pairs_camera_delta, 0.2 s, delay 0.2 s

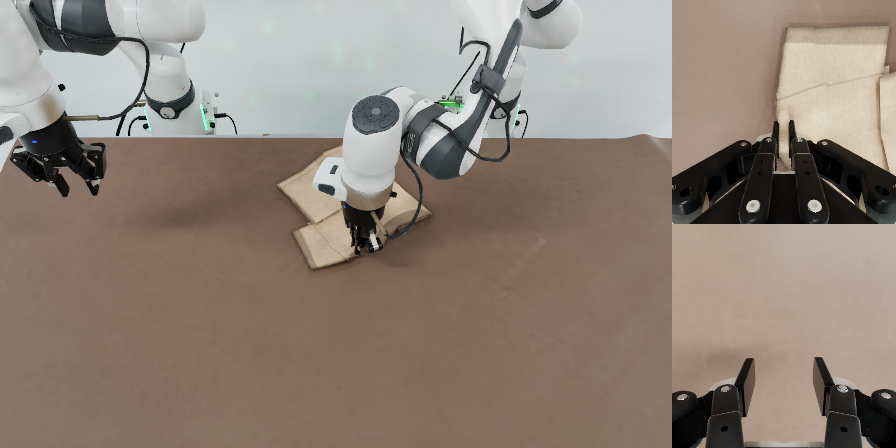R -433 -60 875, -2 60 80, -100 4 -5, 46. L 44 44 1020, -3 59 81, -40 -75 53, 11. Camera 877, 2 -60 -80

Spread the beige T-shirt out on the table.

R: position x=+0 y=+0 z=+0 grip=-1 | L: position x=-16 y=-88 z=-83 rotation rx=+2.9 ry=-5.9 rz=+1.8 grip=-11
